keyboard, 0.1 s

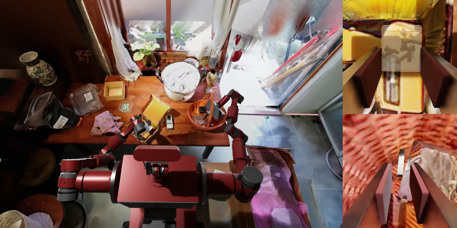R 277 1282 707, -57 74 -35, -47 5 88, 18. L -159 1282 628, 20 95 24, 79 -1 -61, 36. Camera 1350, 1 86 51, 100 -1 0

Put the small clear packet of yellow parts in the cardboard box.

R> f1 x1 L> x12
